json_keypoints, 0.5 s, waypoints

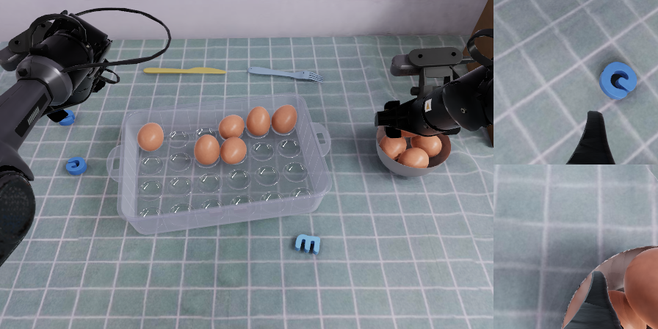R 503 -209 59, 59 -1 -81, 3 -100 3, 58. L 553 362 71, 38 47 -80, 81 -59 4, 55. Camera 48 48 543, 61 1 -79, 0 -100 -2
{"right": {"points": [432.9, -207.4, 156.7, 502.1, -169.9, 58.1, 504.1, -247.9, 60.7]}, "left": {"points": [506.9, 306.1, 167.1, 583.0, 340.0, 73.0, 522.6, 384.0, 69.8]}}

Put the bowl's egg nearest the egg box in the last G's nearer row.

{"right": {"points": [436.8, -211.1, 153.7, 507.1, -174.8, 55.3, 508.5, -253.5, 58.8]}, "left": {"points": [506.8, 306.1, 166.9, 582.7, 340.2, 72.8, 522.5, 384.1, 69.6]}}
